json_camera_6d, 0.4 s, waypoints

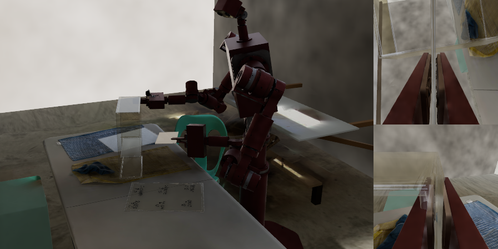R -253 -114 2200, -100 4 -8, -8 -34 94, 3. L -54 68 1986, -95 -3 32, 4 98 19, 2. Base. Head 22 60. Camera 951, 0 -94 -34
{"right": {"position": [-0.253, -0.114, 2.200], "rotation": [-0.009, -0.939, -0.344, -0.083, -0.342, 0.936], "gripper": 0.003}, "left": {"position": [-0.054, 0.068, 1.986], "rotation": [0.317, -0.191, 0.929, 0.037, 0.981, 0.189], "gripper": 0.002}, "base": [0.000, 0.000, 0.000], "head": [0.392, 1.051]}

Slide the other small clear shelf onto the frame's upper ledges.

{"right": {"position": [-0.253, -0.114, 2.200], "rotation": [-0.008, -0.939, -0.344, -0.084, -0.342, 0.936], "gripper": 0.000}, "left": {"position": [-0.058, 0.050, 2.017], "rotation": [0.450, 0.028, 0.893, -0.056, 0.998, -0.003], "gripper": 0.000}, "base": [0.000, 0.000, -0.001], "head": [0.391, 1.049]}
